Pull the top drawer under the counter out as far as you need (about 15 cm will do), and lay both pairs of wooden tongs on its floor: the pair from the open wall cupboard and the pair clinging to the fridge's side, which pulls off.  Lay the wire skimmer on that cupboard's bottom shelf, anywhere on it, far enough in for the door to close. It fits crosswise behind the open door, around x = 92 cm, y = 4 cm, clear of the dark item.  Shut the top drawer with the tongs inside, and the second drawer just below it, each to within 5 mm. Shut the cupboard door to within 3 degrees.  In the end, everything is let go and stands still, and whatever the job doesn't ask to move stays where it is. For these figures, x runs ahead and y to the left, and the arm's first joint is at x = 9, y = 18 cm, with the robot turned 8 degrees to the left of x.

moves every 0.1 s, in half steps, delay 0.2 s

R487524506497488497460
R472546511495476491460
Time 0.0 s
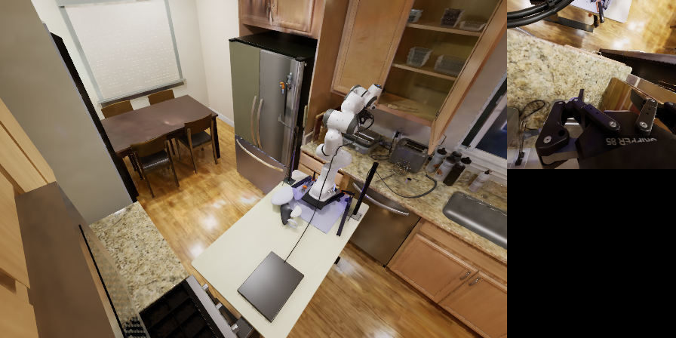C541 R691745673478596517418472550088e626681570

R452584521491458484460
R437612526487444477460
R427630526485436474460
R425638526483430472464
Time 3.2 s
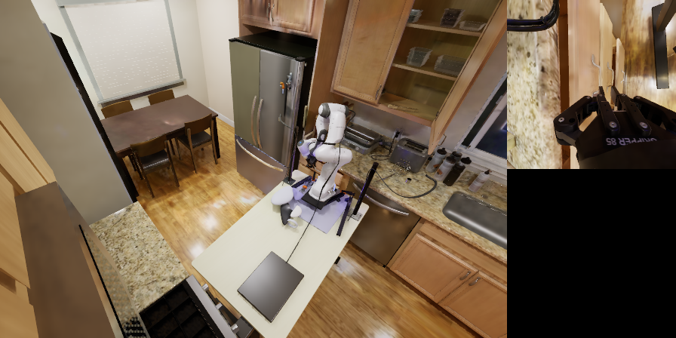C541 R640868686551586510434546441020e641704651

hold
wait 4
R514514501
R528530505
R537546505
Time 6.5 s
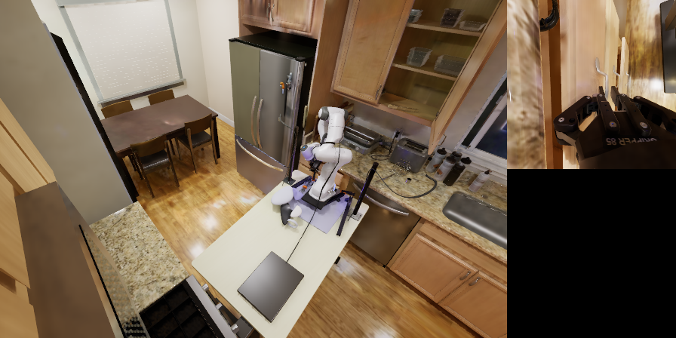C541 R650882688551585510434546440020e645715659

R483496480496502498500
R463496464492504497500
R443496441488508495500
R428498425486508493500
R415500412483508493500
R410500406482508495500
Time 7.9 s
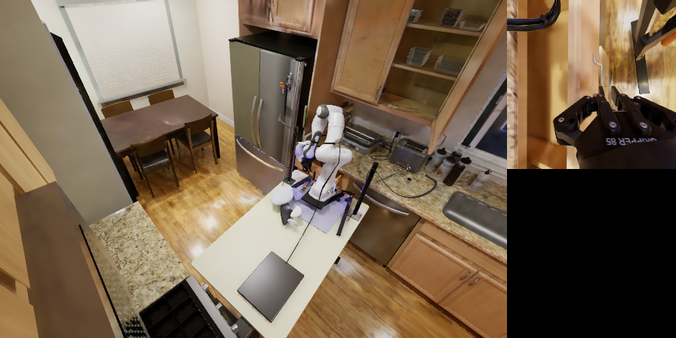C541 R627872677547588496430534437021e639708654

R538410544498496528500
R531448539499498523500
R514478519496500514500
R500494503497500508500
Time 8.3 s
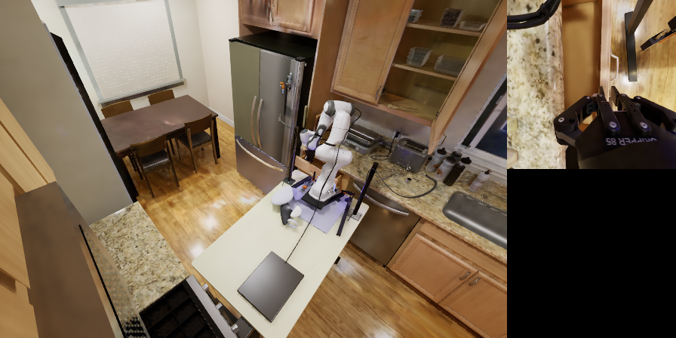C541 R632853688532595496428522434021e646694639

R489498496
R485498495
R485500495
R489500494
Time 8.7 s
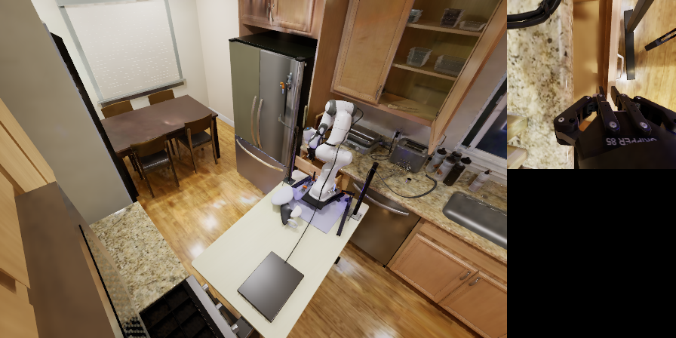C541 R634852690528596496428518433021e648692636

R493500495
R495500497
R496500495
R497500497
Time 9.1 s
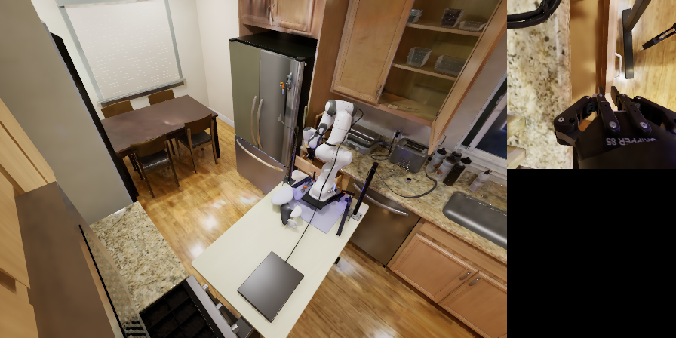C541 R633852690527596495427517434021e648692636

hold
hold
hold
hold
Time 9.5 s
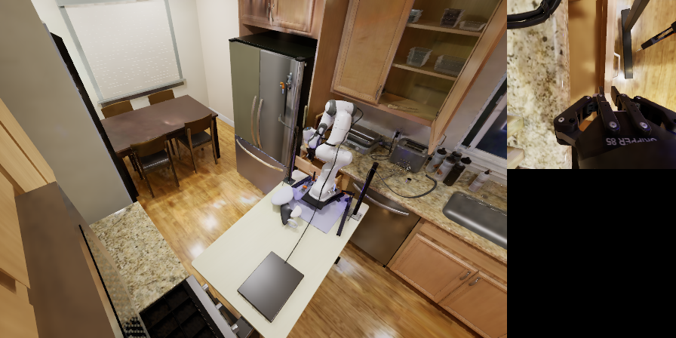C541 R632852689527596495427517434021e648692636

hold
hold
hold
hold
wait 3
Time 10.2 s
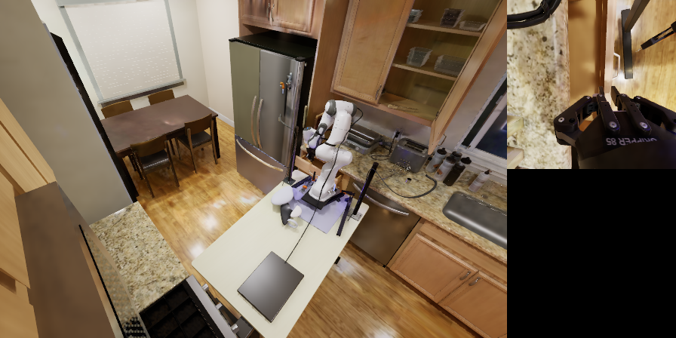C541 R632852689527596495427517434021e648692636

R501518502500500500535
R501538502500500500535
R503564503500500500531
R500588506501502502523
R498610510500502503514
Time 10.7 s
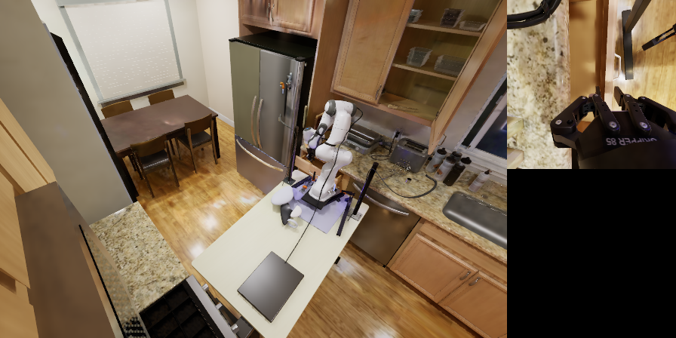C541 R633853689528596495427517434037e647693638

R498624515500502503505
R496612517
R495598515
R488574511
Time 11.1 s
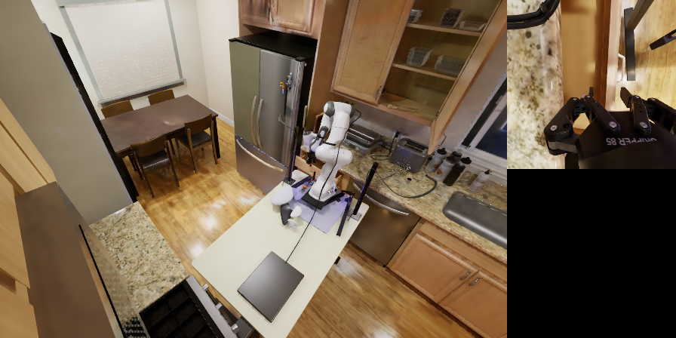C541 R635864689528596495428518433056e649700645

R484556506501502504500
R475538498500502506500
R469528490498502507500
R454522471496502511500
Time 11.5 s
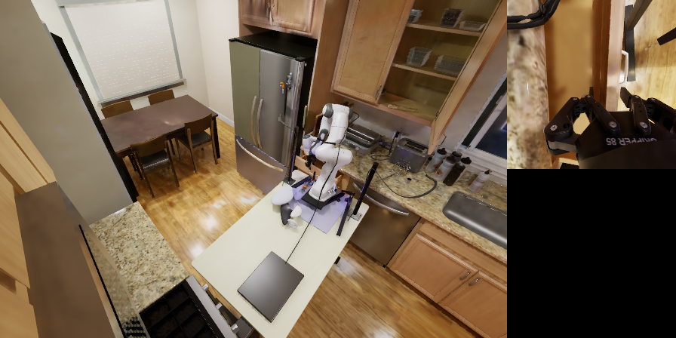C541 R634872689527596494427516433055e649707652

R438518456495502515500
R423516440492502518500
R410514425489504521500
R403512417487504522500
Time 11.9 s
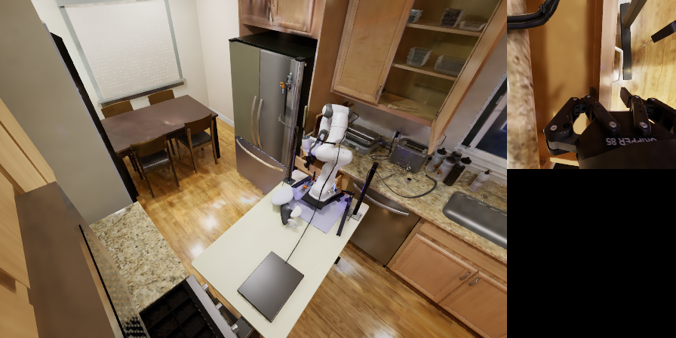C541 R630874686523597493427513433055e649708653

R403512417486502523500
R425512436489502518500
R449512454492502515500
R468512472494502511500
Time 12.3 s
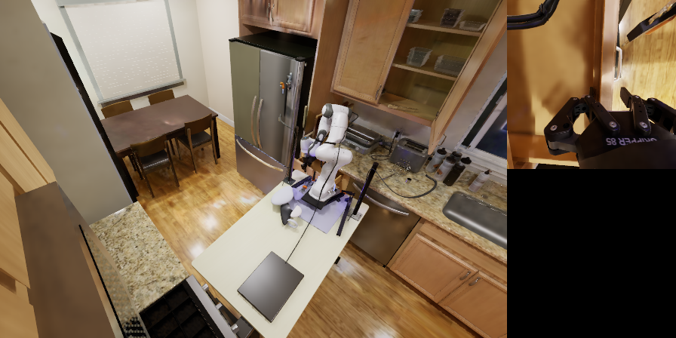C541 R621874679517598489426506432055e648708653

R480512483495504507500
R482512486495504507500
R482512486495502507500
R484512485495502507500
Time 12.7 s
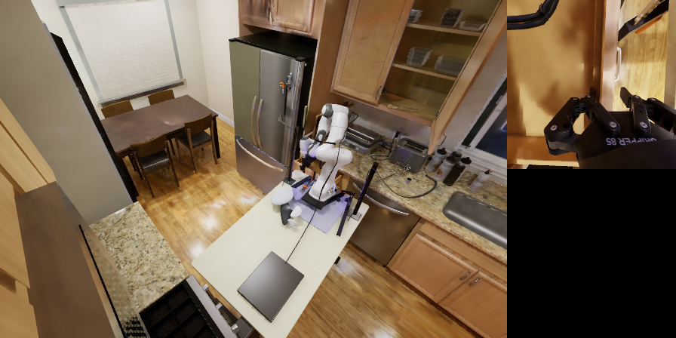C541 R618874676515598488426503433055e648708653

R485512486497502505500
R487510488
R489508491
R493506492
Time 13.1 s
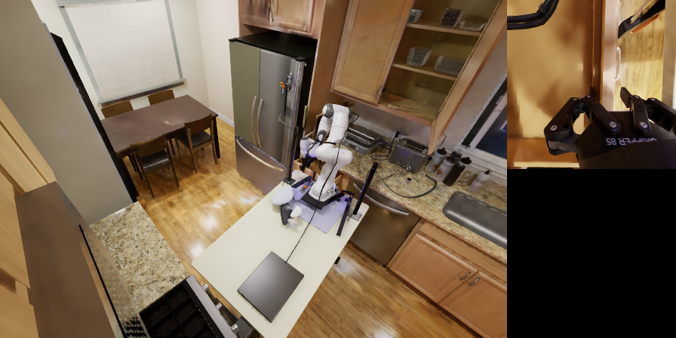C541 R617874675513598487425501433055e650708653

R497504497
hold
hold
R503500503
